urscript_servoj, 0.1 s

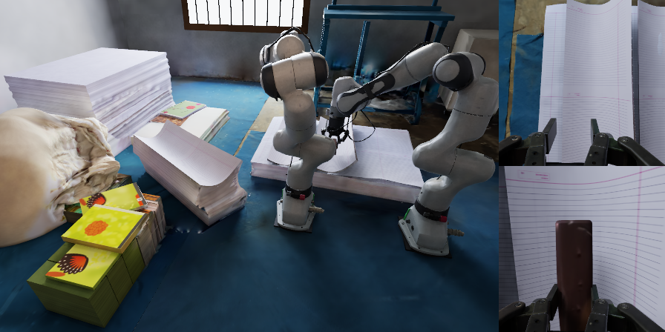R joints -14 8 65 -129 -8 131 57, 331 135 181, -2 -2 -100, -1 -100 2, 39. L joints -9 -32 24 -137 12 120 8, 441 408 374, 25 0 -97, 0 -100 0, 44. Camera -1055 219 938, 80 21 -56, 25 -97 -1
servoj([-0.2399, 0.1329, 1.1340, -2.2587, -0.1398, 2.2788, 0.9925]) # right
rq_move(142) # right
servoj([-0.1643, -0.5597, 0.4236, -2.3933, 0.2008, 2.0996, 0.1472]) # left
rq_move(126) # left

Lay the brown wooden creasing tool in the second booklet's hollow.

servoj([-0.1703, 0.2260, 1.0798, -2.2425, -0.2613, 2.3272, 1.0944]) # right
rq_move(255) # right
rq_move(127) # left
